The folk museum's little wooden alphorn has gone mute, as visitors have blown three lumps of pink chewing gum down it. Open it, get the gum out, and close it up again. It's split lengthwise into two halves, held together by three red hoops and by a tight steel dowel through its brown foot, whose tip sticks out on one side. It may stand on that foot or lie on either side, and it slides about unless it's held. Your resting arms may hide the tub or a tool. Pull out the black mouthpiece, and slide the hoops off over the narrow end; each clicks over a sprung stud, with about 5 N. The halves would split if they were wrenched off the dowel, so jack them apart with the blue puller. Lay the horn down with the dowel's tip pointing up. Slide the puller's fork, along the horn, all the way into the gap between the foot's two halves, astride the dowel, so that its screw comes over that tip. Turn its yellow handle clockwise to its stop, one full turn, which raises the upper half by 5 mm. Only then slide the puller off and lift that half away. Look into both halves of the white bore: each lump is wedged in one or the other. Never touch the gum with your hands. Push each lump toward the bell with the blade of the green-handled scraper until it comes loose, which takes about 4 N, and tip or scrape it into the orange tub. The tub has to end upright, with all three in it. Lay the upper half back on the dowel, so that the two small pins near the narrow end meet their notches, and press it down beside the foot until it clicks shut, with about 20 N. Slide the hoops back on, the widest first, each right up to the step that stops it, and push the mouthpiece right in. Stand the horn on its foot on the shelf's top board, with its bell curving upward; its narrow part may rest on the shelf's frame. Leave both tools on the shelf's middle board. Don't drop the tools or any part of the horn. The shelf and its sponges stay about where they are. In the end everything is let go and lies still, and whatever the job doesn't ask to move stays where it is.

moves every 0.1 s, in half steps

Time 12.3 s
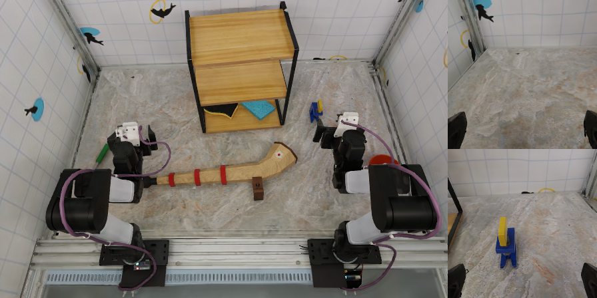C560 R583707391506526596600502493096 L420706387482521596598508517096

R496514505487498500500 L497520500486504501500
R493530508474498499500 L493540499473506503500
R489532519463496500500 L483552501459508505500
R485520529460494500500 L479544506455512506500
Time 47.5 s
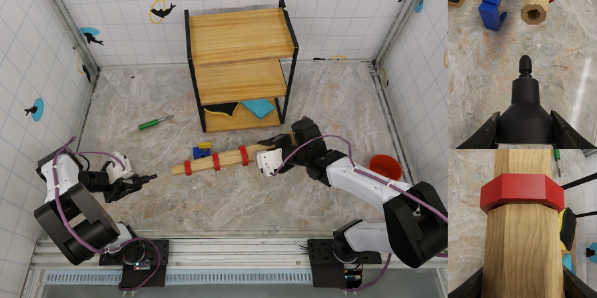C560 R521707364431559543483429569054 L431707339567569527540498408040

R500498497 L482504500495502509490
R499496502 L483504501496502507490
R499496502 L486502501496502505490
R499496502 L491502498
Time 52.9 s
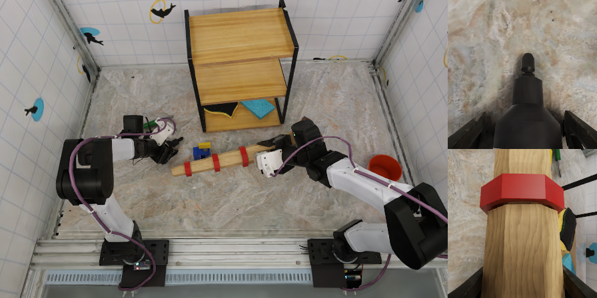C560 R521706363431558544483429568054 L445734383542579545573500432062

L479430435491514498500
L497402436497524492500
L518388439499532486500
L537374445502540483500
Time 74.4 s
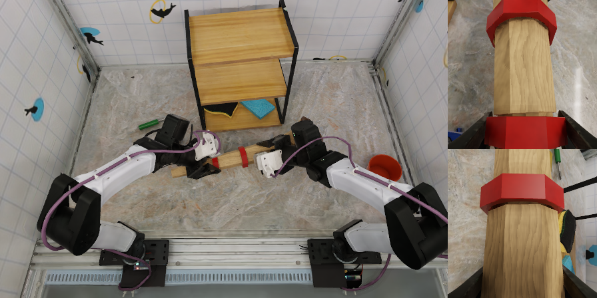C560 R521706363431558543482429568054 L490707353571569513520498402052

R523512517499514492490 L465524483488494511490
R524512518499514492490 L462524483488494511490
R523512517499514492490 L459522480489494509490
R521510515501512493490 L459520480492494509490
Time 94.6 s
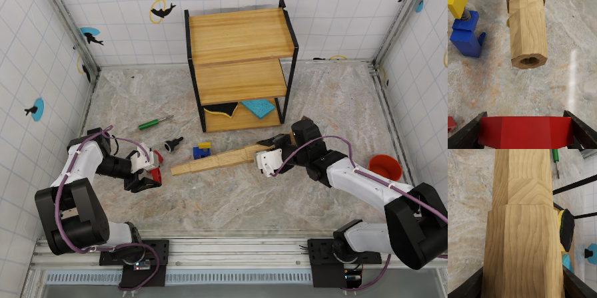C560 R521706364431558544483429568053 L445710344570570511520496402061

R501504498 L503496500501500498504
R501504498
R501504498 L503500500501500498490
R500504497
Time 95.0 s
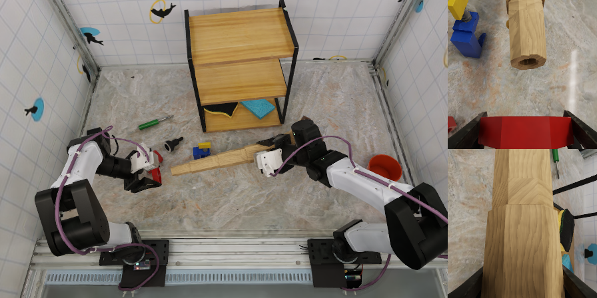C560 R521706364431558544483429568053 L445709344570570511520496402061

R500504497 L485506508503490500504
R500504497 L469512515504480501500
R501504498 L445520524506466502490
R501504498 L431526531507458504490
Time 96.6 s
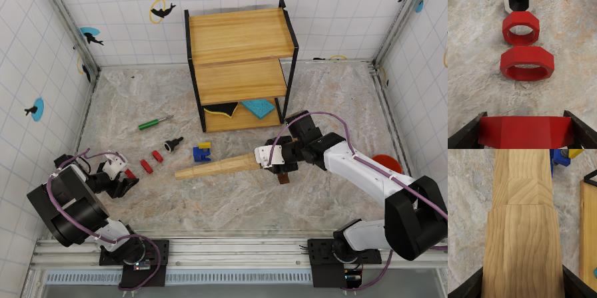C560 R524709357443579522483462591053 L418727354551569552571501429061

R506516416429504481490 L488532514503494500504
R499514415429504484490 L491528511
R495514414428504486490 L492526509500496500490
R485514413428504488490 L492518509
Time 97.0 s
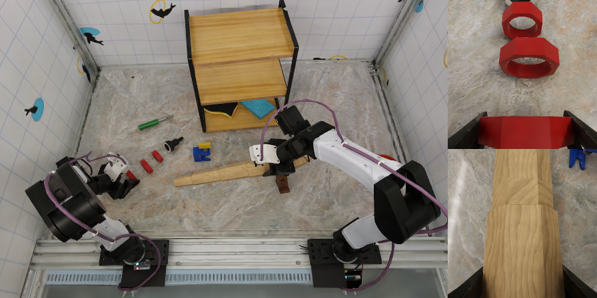C560 R522711351449586503484487598053 L418729354551568552571501429061

R479512414428506488490 L492516509500496500504
R471508414427506490490 L492516506499496502525
R467506416426508492490 L492516506499496502524
R461506419424510493490 L492516506499496502515
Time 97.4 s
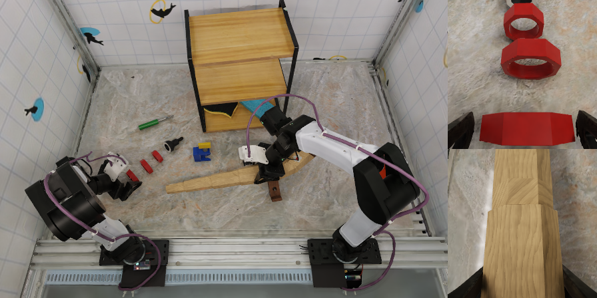C560 R515715346451586484488511599053 L418729355551568553571502429084

R458506420423512495490 L493516505
R457506421422516496490 L493502486496498499500
R456506425422518499490 L492484469494502498500
R456508438426522503490 L483462464494502498500
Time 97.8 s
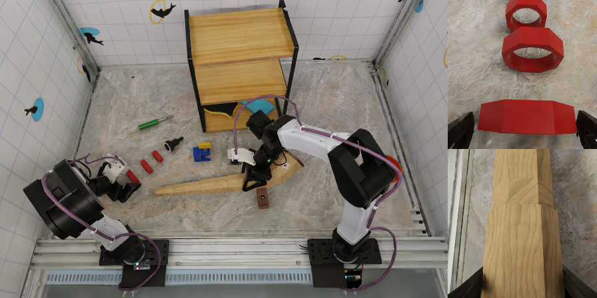C560 R507721342450579466495536593053 L417730353551568553573498432084

R454510452434526506490 L481440470496504499500
R463508460444522507490 L494420500501512508500
R472508462451518505490 L516414519501520514500
R485506459458510503490 L525432516498520511500
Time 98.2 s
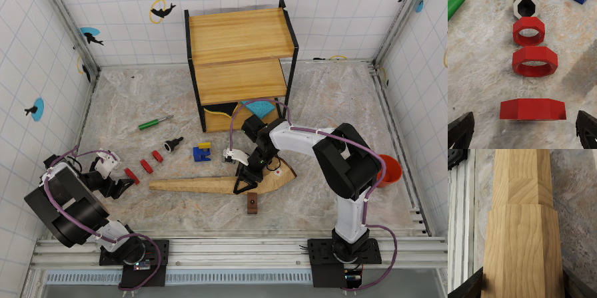C560 R501724341442571459505553585054 L415720354551568552570502428084

R497502458466504500490 L541448520492520512500
R504500459472500499490 L551458523487518512500
R508498457476498498490 L556458527487520515500
R511498457476496498490 L555458534490520521500
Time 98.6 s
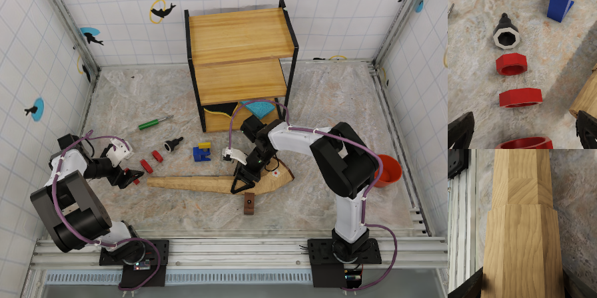C560 R500724341441569459506555583054 L425715359555572542559503419084

R512498455476496498490 L554462536493518523500
R514498456476496498490 L557468535493518523500
R513498464479496497490 L558470534496518523500
R513496469483498496490 L558472537498516524500
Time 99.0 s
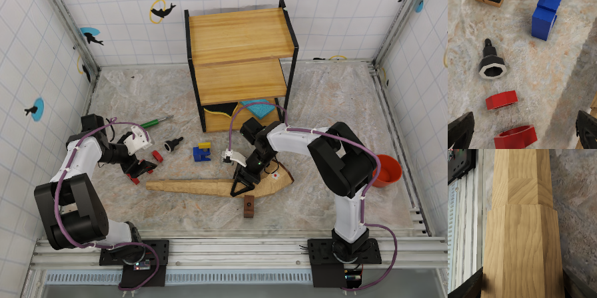C560 R500725338440566454505560580054 L438711363555577532546504411084

R512496476488498495490 L562476538498518524500
R512496484491498495490 L564482539498518524461
R509496489495498496490 L564484539500516524461
R507496495 L564484539502516523480
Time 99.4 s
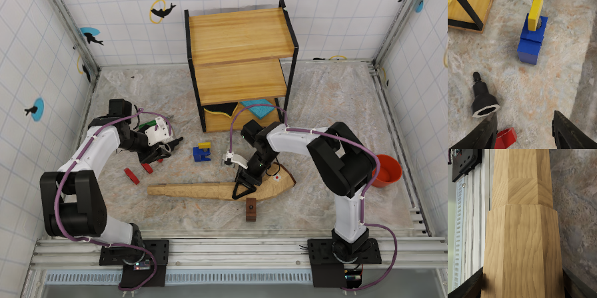C560 R501725336442565451505563577054 L451709367553582523532506405046

L541486532504508520500
L542486534506508518500
R499498504 L548486530506510518500
R499498504 L555484534506512518500
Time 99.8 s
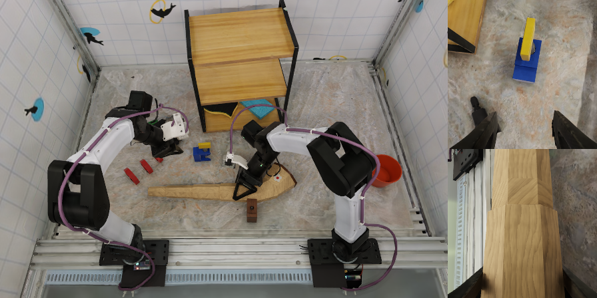C560 R501725335442565450505564577054 L461708370550584518523507403045

R499498504 L553484530507512516500
R499498504 L526486522505504515500
R499498504 L518488518505502512500
R499498504 L516488519504502511500
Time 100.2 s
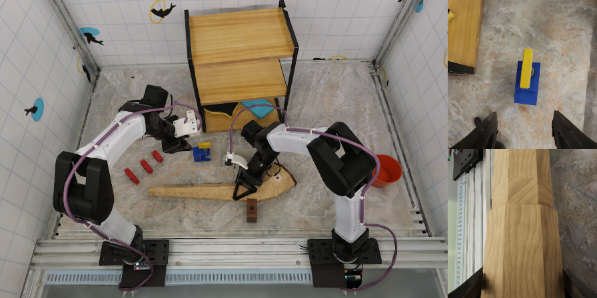C560 R501725335442565450505564577054 L468708372548586517518509402045

R499498504 L521488518505504510500
R499498504 L521488518505504510500
R499498504 L517488517505504510500
R499498504 L514488517507504511500
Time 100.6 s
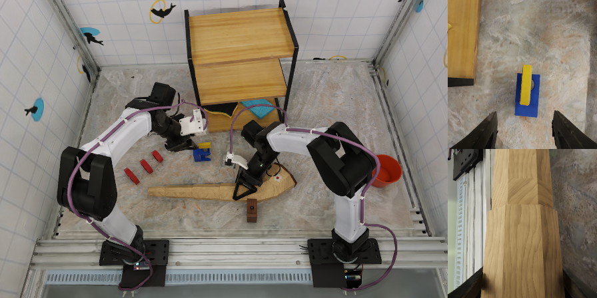C560 R501725335442565450505564577054 L472707373548586515514509401045

R497498503 L513488516507502511500
R497498503 L514488515505502510500
R497498503 L511488515506502508500
R499498504 L504488517506500508500
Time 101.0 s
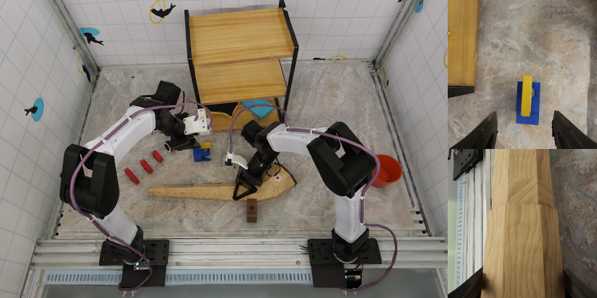C560 R501725335442565450505564577053 L474707373547587514512510401045

R499498504 L501490514506500508500
R499498504 L498490514506498508500
L498490514505500507500
L498490514505500507500
L498492511505500507500
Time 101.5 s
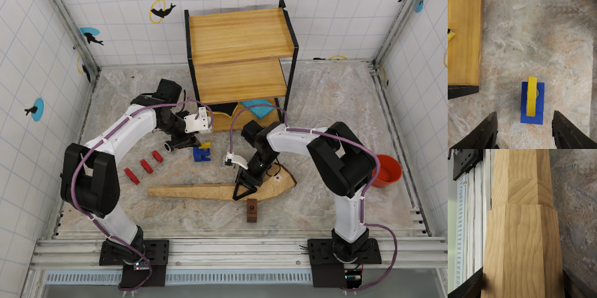C560 R501725335442565450505564577053 L474706375546587516512511401045

L499496504
hold
hold
hold
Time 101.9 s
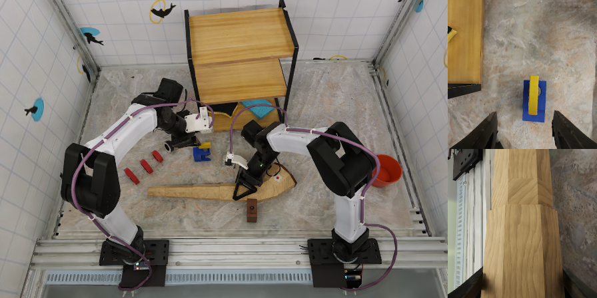C560 R501725335442565450505564577053 L474706375544588516512512401045

hold
hold
R499502502 L506514500496502499500
R499506502498500499490 L511530496492504501500
R499512502497500497490 L521550494486506504500
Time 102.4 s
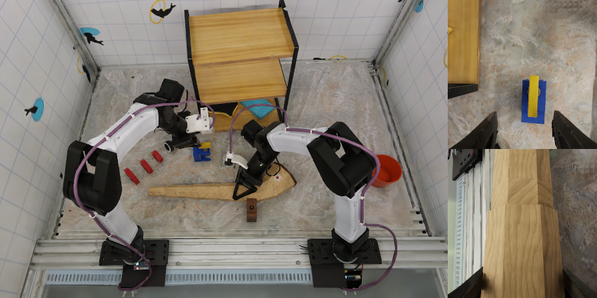C560 R501725336442565451505563577053 L474709375543589513511509401045

R499520502495500496490 L529558493483508504500
R498528499492500493490 L528548498486508504500
R501534496491500492490 L521536503490506502500
R504540495489502491490 L513516503
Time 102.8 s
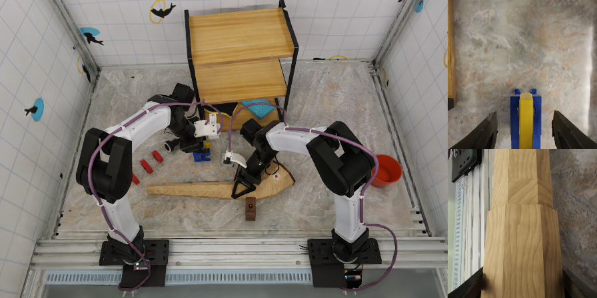C560 R500725336442565451505563577053 L478717374540591504507501400045

R505542494489502491490 L507504501
R502536494488502492490
R504532493490502494490
R504528493490502494514
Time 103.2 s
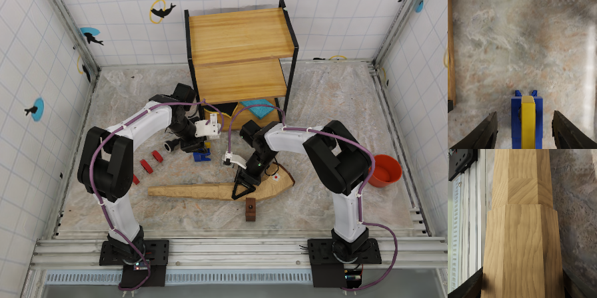C560 R500727337443565450506564577054 L478718374540591504507501400045

R504524493491502495509
R504524493490502494506
R507526492491500492500
R507526492491500492500
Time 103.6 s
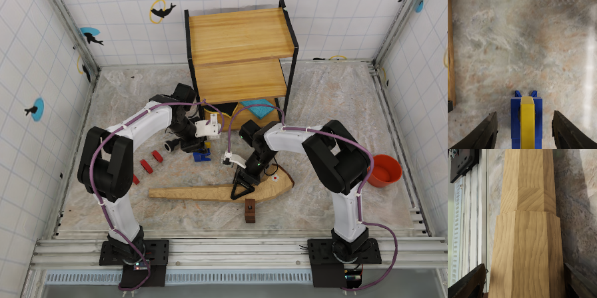C560 R500727337442564449505565576062 L479718374540591504507501400045

R509524492494500492500
R509516492495500493500
R507508495 L501500498501500498476
R507508495 L501500498501500498476
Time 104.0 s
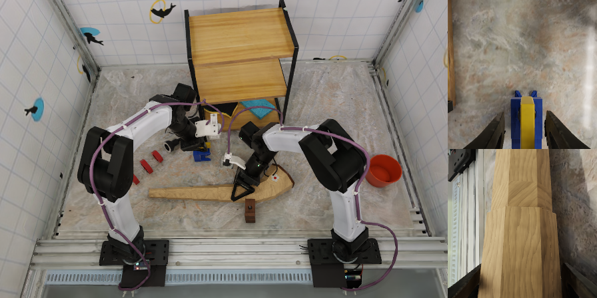C560 R500729336443564448506566575062 L479718374540591504507501400028

R507506495 L501500498500500497488
R507506495
R507504495
R507504495
R501502496495500496500 L500500497498500499478
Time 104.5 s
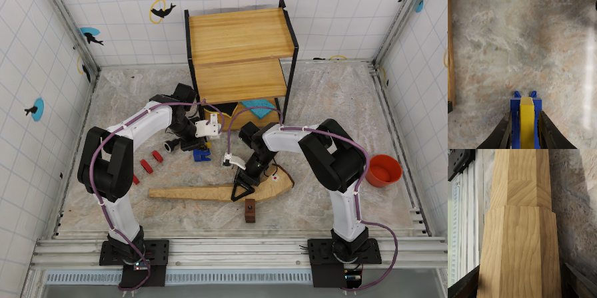C560 R500729336443564448506566575062 L479717374541591503506501400017

R498500496494500495500 L500502497500500500478
R490498499493498496500 L500502497500500500490
R483496504494498498500 L498502499500500500490
R486494504 L496484489496500502490
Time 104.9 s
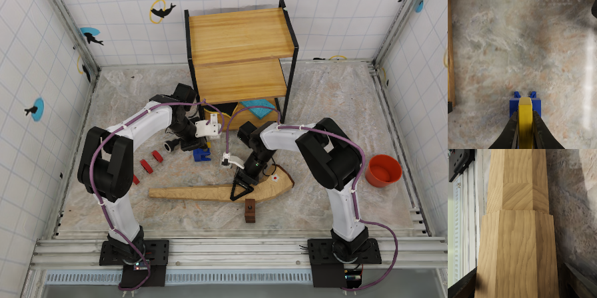C560 R500729337444563446507568573062 L479717374541591503506501400011

R489494501 L493468481493500502490
R493494502500500500479 L492444464
R493494502500500500479 L490422447497498503490
R493498508504500501488 L492422454
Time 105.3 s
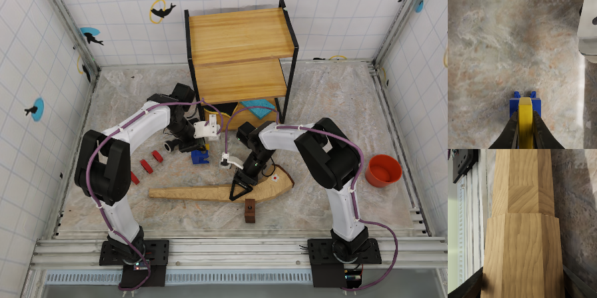C560 R499729336444562445507570571054 L478713370540591501506499400011

R493498508504498501488 L494426442
R493498508504498501488 L492440430
R493498508 L488450416497494503490
R498500506 L494450408497494503490
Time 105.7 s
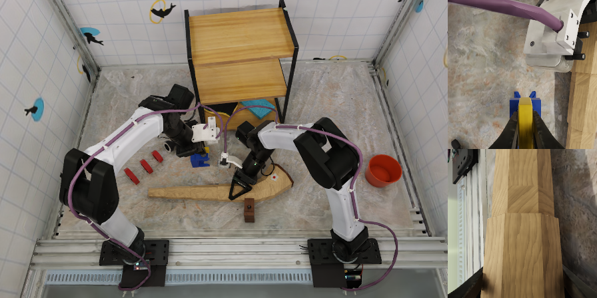C560 R498728336445562445507570571053 L479703360542591503505501400011

R499500504 L502450412499492502490
R499500504 L507454419502492501490
R499500504 L512464421500490500490
R499500504 L518470423500490500490
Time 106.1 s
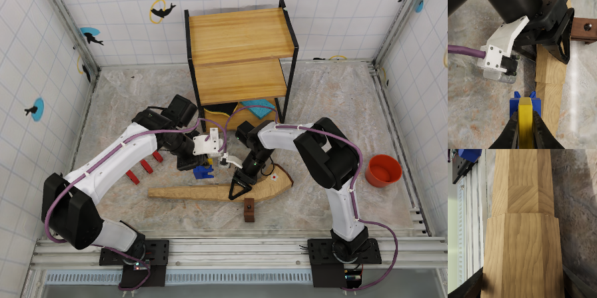C560 R498728336445562445507570571053 L483696346546589503504501400011

L524474429500490500490
L532482435503490500490
L536488439504490498490
L543492444508490497490
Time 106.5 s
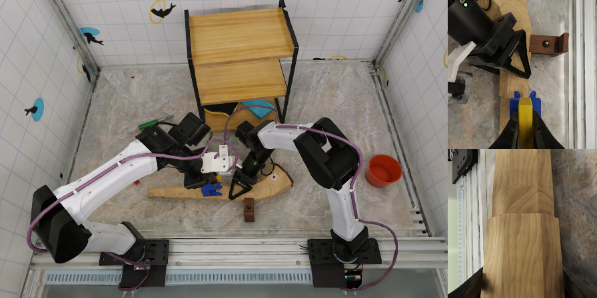C560 R498728336445562445507570572053 L489694333547588500502498400011

L531490476510488495490
L536490483513490490490
L543494481515494489490
L550496469516500487490
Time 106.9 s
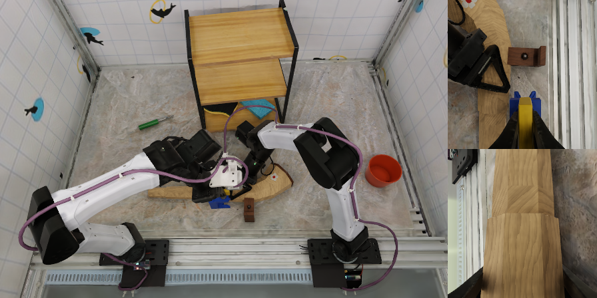C560 R498728336445563445507569572053 L496696323548588498499498400011

L548506478515500486490
L541516498515496486490
L529510515515492489490
L525510524513492490490
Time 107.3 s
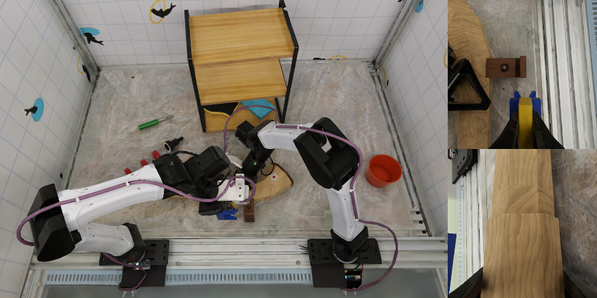C560 R498728336445563445507569572053 L500701317550587496496498400011

L522510527515490492490
L516520527512492495490
L515520526511492496490
L515514526511492496490
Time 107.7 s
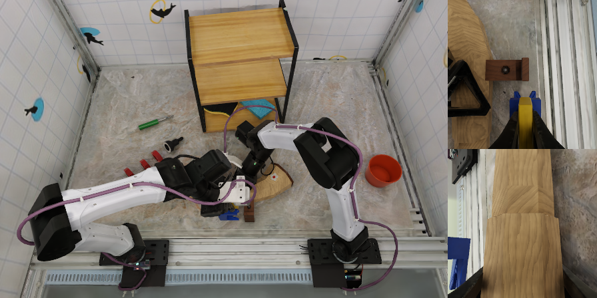C560 R498728336445563445507569572053 L500705318551586497496499400011

L513514525510492498490
L510514525511492499490
L509516523510494501490
L507516522510494501490
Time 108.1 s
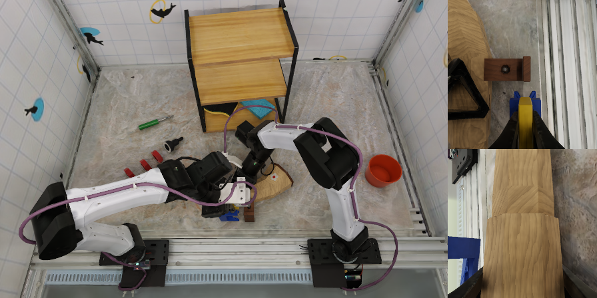C560 R498728336445563445507569572053 L501707318550586497497499400011

L507512522510494501490
L507506522510494498490
L509500523510494498490
L510498522510494498490
